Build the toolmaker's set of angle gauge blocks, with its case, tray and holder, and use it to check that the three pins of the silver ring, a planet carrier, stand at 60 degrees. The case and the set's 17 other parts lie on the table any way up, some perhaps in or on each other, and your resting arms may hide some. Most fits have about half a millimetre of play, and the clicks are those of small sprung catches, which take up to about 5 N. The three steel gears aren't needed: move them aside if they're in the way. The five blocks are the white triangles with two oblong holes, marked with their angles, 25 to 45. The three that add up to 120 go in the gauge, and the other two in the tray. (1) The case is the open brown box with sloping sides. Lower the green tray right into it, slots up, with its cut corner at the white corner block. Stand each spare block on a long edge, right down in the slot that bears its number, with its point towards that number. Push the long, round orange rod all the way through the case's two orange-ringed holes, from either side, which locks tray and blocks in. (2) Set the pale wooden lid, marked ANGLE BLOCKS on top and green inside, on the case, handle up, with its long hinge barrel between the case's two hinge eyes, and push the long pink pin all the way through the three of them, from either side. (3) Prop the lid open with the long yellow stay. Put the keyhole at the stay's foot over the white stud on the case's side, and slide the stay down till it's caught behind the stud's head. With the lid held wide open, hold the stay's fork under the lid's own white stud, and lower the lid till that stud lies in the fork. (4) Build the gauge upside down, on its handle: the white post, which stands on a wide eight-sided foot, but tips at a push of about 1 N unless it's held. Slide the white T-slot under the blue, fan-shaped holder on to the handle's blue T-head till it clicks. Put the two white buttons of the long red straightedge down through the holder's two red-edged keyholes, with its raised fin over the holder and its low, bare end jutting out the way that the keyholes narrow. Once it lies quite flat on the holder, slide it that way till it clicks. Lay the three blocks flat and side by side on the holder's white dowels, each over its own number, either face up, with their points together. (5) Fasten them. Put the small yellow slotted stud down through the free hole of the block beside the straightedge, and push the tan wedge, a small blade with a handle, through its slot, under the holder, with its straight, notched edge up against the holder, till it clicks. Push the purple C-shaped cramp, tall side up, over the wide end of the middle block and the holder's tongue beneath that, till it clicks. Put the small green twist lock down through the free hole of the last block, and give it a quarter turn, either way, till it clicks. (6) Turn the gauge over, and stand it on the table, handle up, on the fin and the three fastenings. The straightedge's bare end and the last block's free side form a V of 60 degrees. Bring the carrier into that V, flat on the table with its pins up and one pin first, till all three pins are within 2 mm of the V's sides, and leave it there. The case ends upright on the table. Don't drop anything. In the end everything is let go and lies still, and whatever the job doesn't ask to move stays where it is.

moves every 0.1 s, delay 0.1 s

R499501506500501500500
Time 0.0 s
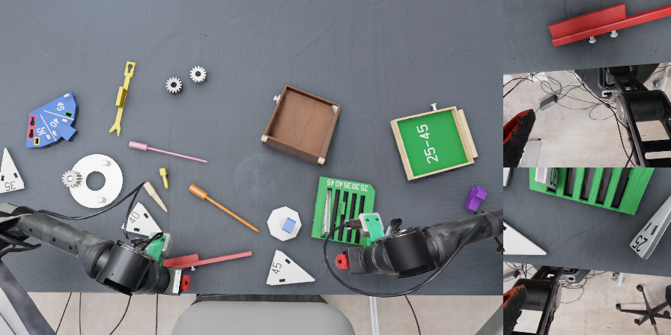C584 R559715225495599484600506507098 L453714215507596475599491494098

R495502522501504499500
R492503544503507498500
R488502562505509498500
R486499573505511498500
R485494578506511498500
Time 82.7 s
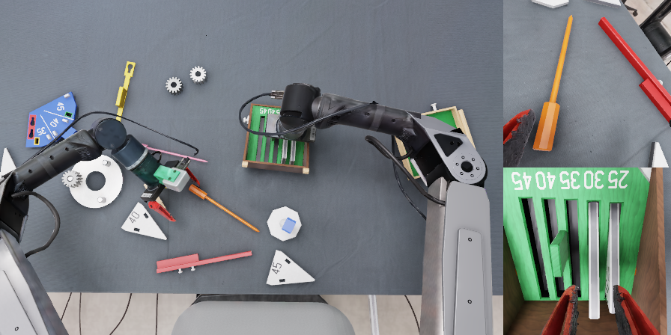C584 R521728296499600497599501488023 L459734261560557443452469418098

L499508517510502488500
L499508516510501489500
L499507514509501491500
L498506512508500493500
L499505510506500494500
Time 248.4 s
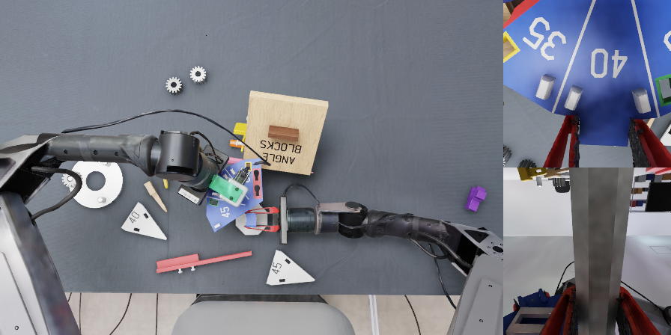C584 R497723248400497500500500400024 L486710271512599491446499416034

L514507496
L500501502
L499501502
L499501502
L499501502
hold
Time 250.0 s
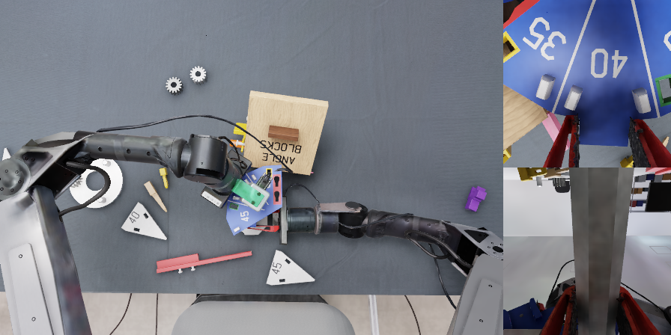C584 R497723248400497500500500400024 L489712267513599490445499417034

L498502493
L499502493
L499501494
L499500495
L499500495
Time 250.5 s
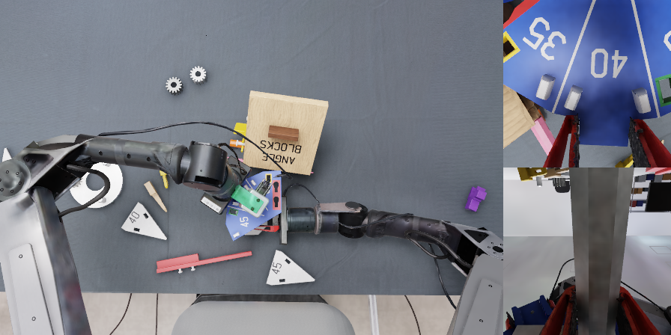C584 R497723248400497500500500400024 L489713264513599489445499417034

L499500495
L499500495
L499500496
L499501496
L499501496
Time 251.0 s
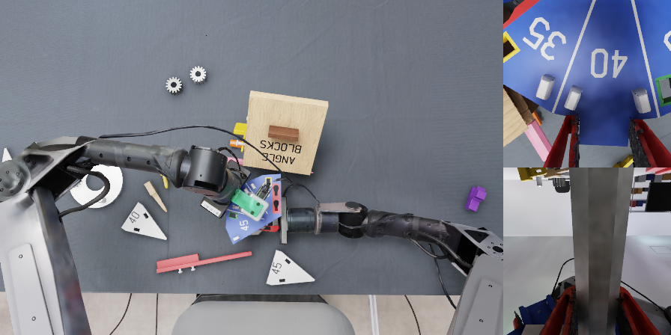C584 R497723248400497500500500400024 L489713263513599490445499417034

L499500495
L499500495
L499500495
L499500495
L499500493
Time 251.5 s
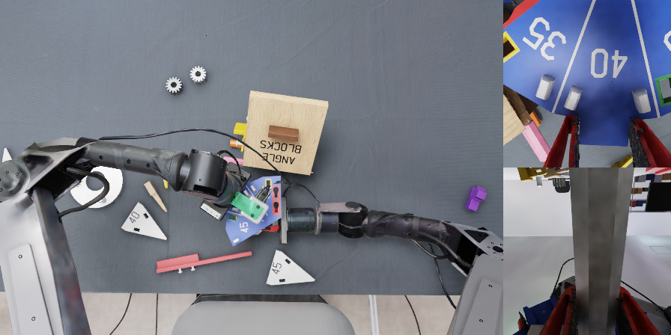C584 R497723248400497500500500400024 L489713262513599491445500417034

L499500493
L499501492
L500501491
L500501490
L500500491
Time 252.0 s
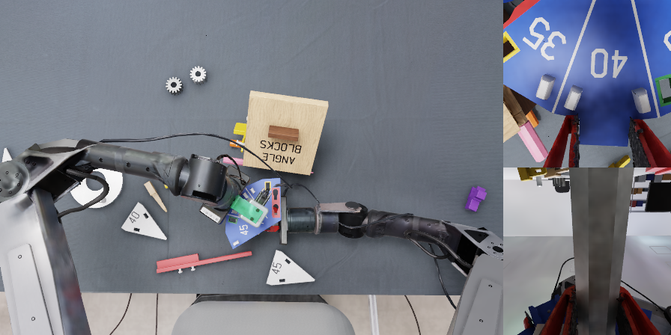C584 R497723248400497500500501400024 L488713260513599492445500416034

L500500490
L500500489
L500500490
L500501489
L499501489
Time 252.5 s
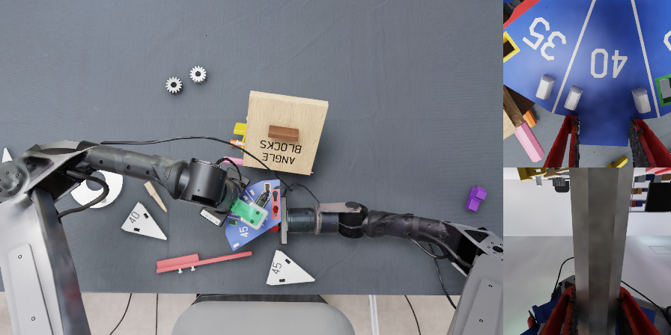C584 R497723248400497500500501400024 L488713259513599492446501416034

L500500490
L500500493
L500500493
L500500492
L500500493
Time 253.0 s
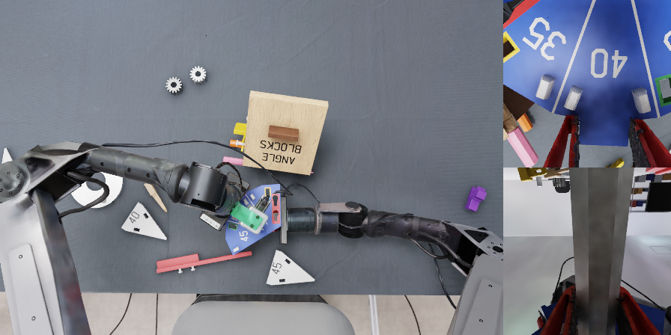C584 R497723248400497500500500400024 L488713257513599491446500416034

L500500493
L499500493
L500500493
L500500494
L500500494
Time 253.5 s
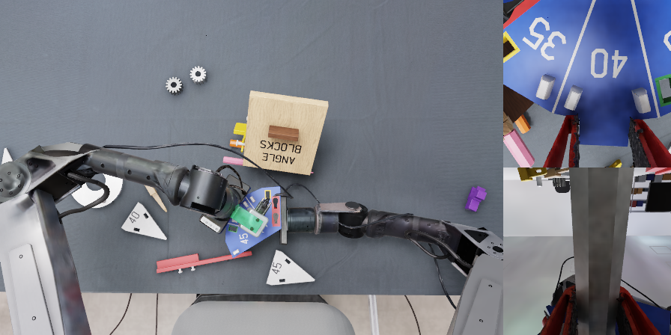C584 R497723248400497500500500400024 L488713256513599491446500416034

L500500493
L500500493
L499500493
L500500494
L500500495
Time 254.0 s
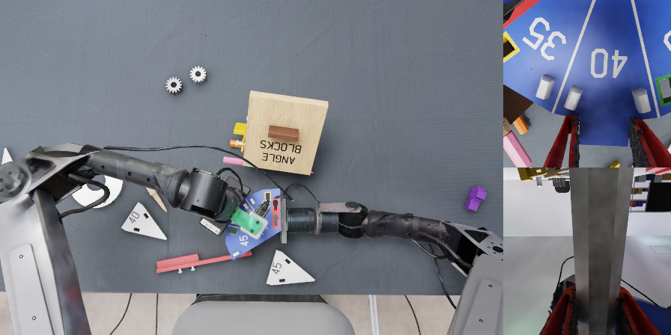C584 R497723248400497500500501400024 L488713255514599491446500416034

L500500496
L499500496
L499500496
L500500496
L500500497
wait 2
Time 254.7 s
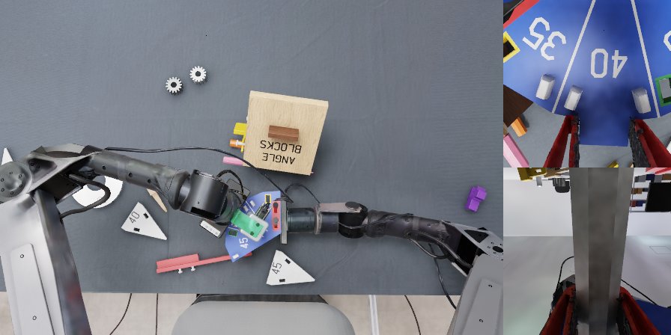C584 R497723248400497500500501400024 L488713254513599491445499416034

hold
L500500499
L500500498
hold
L499500498
L499500498
hold
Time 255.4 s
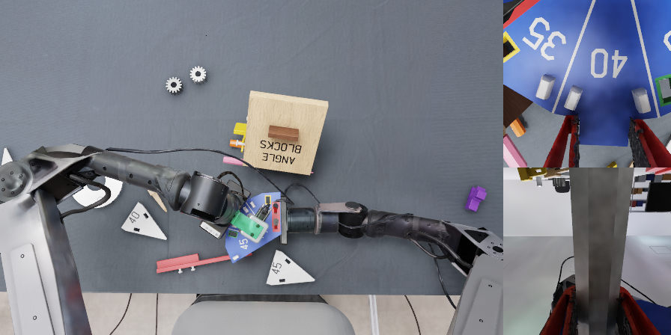C584 R497723248400497500500501400024 L488713253513599491445500416034

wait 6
L500500498
L500500497
L500500497
L500500497
L500500497
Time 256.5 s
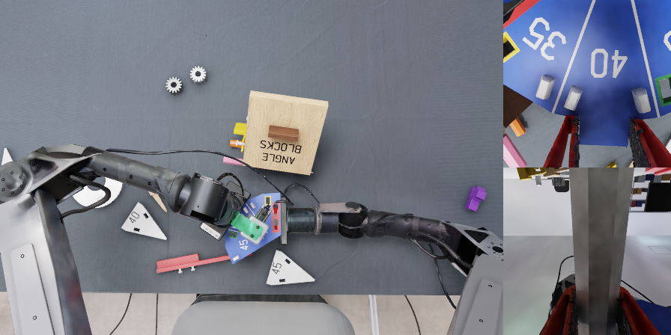C584 R497723248400497500500501400024 L488713253513599491445500416034

L500500497
L501500498
L500500498
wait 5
L500500500
hold
L500500502
L500500503
L500500503
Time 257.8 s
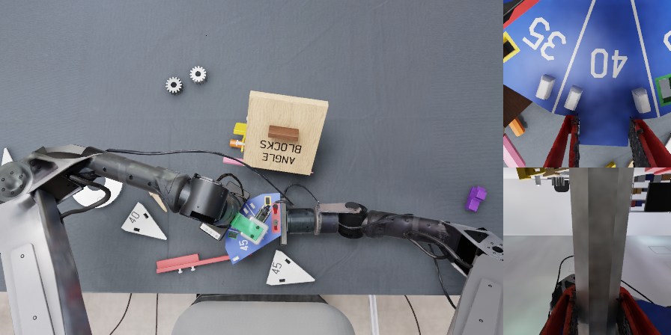C584 R497723248400497500500501400024 L488713253513599491445500416034

L500500504
L500500505
L500500505
L500500506
L500500506
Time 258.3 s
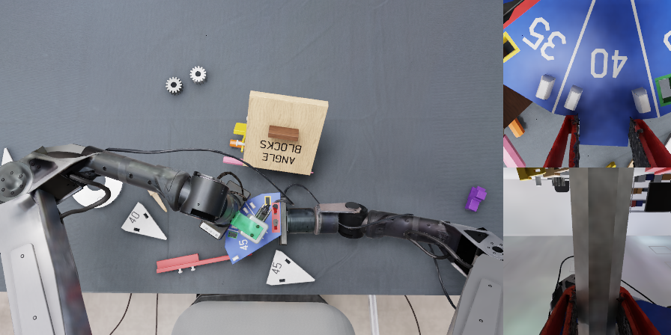C584 R497723248400497500500501400024 L488713253513599490445499417034

L500500506
L500500506
L500500506
L501500505
L501499504
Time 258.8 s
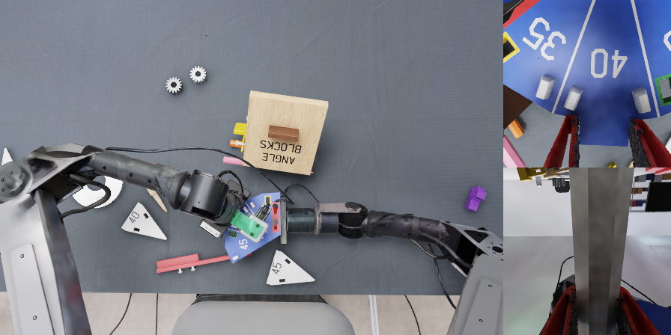C584 R497723248400497500500500400024 L488713253513599489445498417034

L500499504
L500500504
L501500503
L501500503
L500500502
hold
L500500501501500499514
L500500501501500500506
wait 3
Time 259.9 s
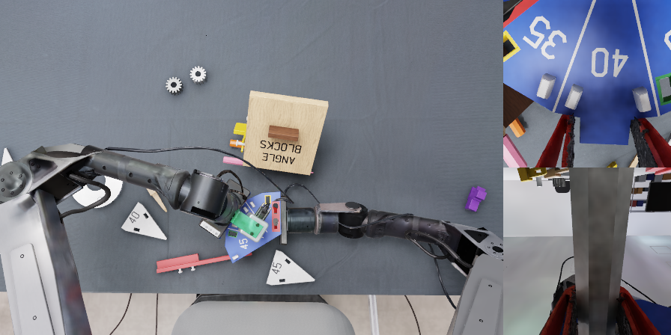C584 R497723248400497500500500400024 L488713253513599490445499417039

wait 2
L500496500
L499492500
L499489500
L499488501
L498487501
L498485502
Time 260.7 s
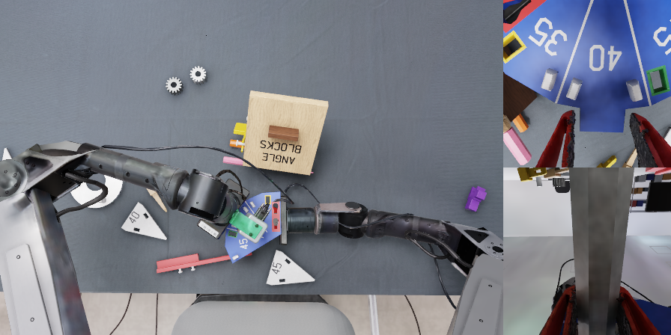C584 R497723248400497500500500400024 L488709253512599490444499417039

L498484503
L498485503
L499491502
L499496501
hold
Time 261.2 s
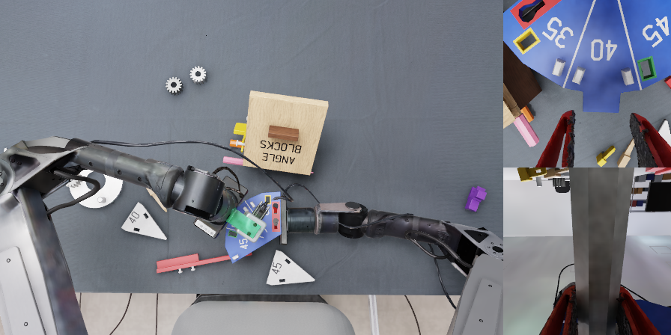C584 R497723248400497500500500400024 L487704254512599491444499417039

hold
L495502498501498499500
L482506493504492497500
L468510487508485495500
L458510478509481492500
L458506472508480490500
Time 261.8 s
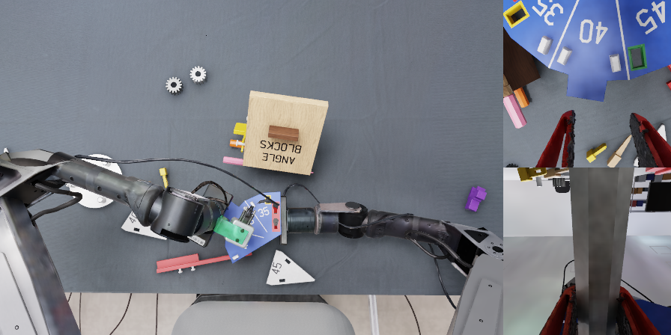C584 R497723248400497500500500400024 L478706250521598505460513409039

L464502473506482490500
L476500480504488493500
L487501490501495498500
L495501498
hold
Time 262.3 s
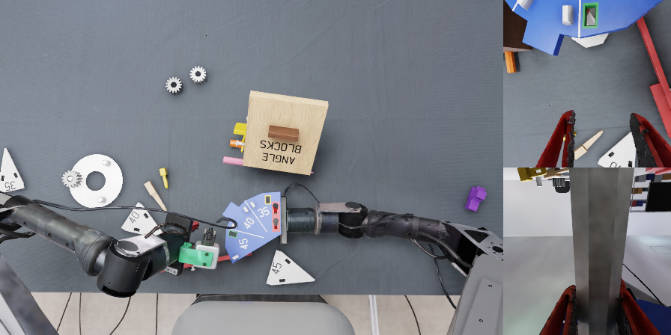C584 R497723248400497500500500400024 L469706242529595515478522405039

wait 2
L500504499499498499500
L501514496497495498500
L501527489494491496500
L499539481491487495500
L496547474488484496500
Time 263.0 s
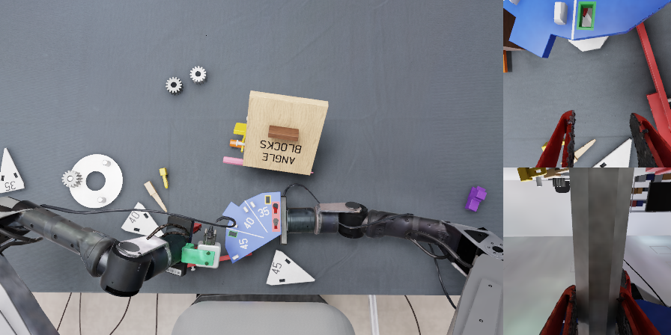C584 R497723248400497500500500400024 L470713240533593514489518402039

L494550467487482497500
L492548463488483498500
L491543461488485499500
L490535465490488501500
L493522476493493501500
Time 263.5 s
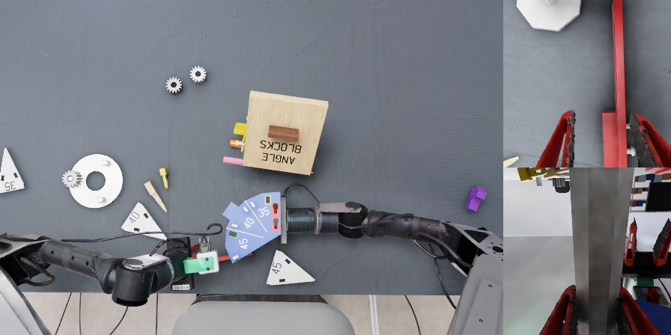C584 R497723248400497500500500400024 L467733226534594507516502401039

L496511487496497501500
L498504497
hold
hold
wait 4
L501504501500500500489
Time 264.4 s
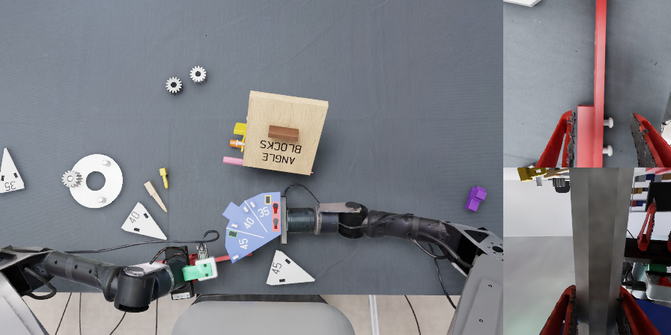C584 R497723248400497500500500400024 L466736222533594505518498402039

L503508501500500499489
L505509500500500499494
L505509498
L506507498
L506506498
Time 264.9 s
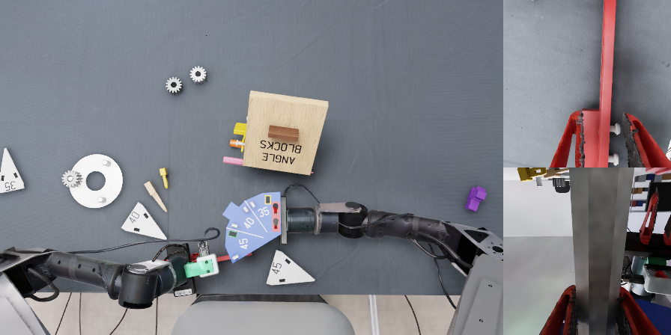C584 R497723248400497500500500400024 L467740223532595506520499402028

L506506499
L505506499500502499500
L505505499
L505504498
L505503498
